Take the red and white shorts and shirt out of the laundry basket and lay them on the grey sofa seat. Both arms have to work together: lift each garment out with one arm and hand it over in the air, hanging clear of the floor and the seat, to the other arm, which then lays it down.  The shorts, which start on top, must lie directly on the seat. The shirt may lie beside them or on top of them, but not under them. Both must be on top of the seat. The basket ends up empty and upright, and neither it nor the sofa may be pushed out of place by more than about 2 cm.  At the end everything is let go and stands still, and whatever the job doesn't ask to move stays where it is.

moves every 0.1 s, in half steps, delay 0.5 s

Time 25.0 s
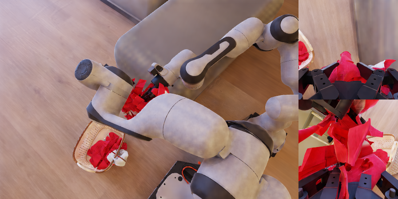C565 R488701336426531440484578561013e637657397 L473701349525594522573466559048e546610260

L517506498
R503500495 L510504499
R503502495 L509504498
R503502495 L509504498
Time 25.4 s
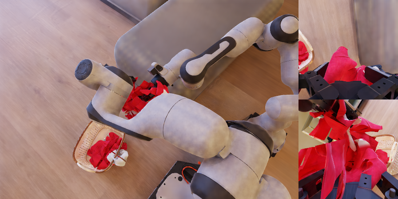C565 R487701337426531440484578560013e637657397 L473701349525594522573466559078e546610260

R503502495 L506504498
R503502495 L506504498
R503502495 L506504498
R505500496 L506504498
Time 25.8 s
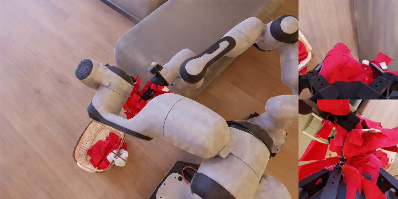C565 R487701337426531440484578560013e637657397 L474701349526594522573466559085e546610260

R503500497 L486484512
L467464523
L463460527
L435456529498490501500
R504506499 L408456529495482504500
R506510495 L409464526497482505500
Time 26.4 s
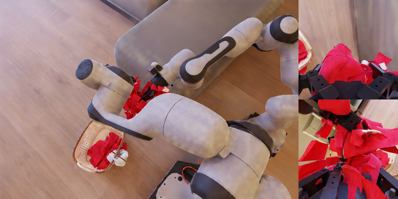C565 R487701337426530440483578560013e637657397 L475701349527594521573466559085e546610260

R528496511 L406484507495472507500
R549482526 L406502489492464509500
R552480529 L420506484492468509500
R568472542 L425510480494470511500
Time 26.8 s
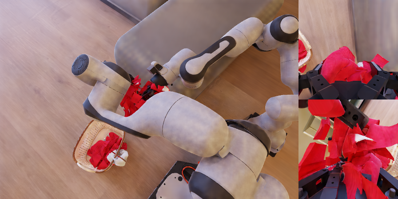C565 R486699337426530440483578560013e637657397 L473696350528594521571465561085e545611261

R577470547 L429512479494468511500
R584466549502500493490 L431516475493466514500
R571478537503500492490 L439512478493474514500
R568484542504500489490 L444514474493474514500
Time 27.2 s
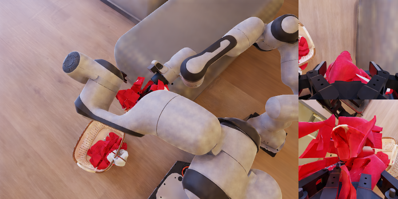C565 R487698339425529440482578560013e639657398 L466695350527594522562466571085e542613262

R563490549502500487490 L447514472493472514500
R565488560501502486490 L446516468493468514500
R553494547501502486490 L452510472495474515500
R548498556501502483490 L454506471495474515500
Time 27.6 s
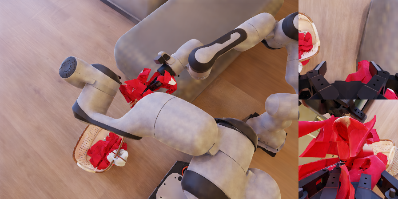C565 R495691346425527440481578559013e650655399 L462697347524595522550469581085e541614262

R541504563500502482490 L455504470495472515500
R537506577499504480490e540464479 L454506465493468514500
R527506562500504482490 L458500470495476515500
R522508568500504482490 L457500468495474515500
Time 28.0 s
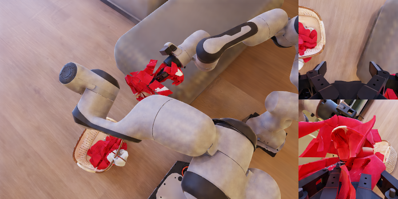C565 R502686355425527440481578559013e660653399 L458701344521596521539472588085e541614262

R519512574500504479490 L457502468495472515500
R516514586500504479490 L456504464493468514500
R514520572501504480490 L460500471493476514500
R514522578503504479490 L458500470493474514500
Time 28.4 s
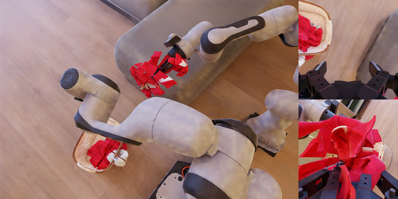C565 R507684366425529441485580558013e666650397 L456705339517597520525476594085e542613262

R517522581502504477490 L457500471495472515500
R516520592500504476490 L456502467493468516500
R514520575502504477490 L458498473495476515500
R515518579502504477490 L460498471495476515500
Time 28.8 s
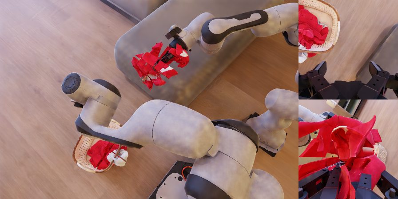C565 R508683375425531441489582557013e668649396 L454708336514597519514479597085e542613261

R514518580502504477490e485482492 L458500470493474514500
R513518592500504476490e479486494 L454502465493470514500
R507518573501504480490 L458498473495476515500
R506516577500504479490 L455498473495476515500
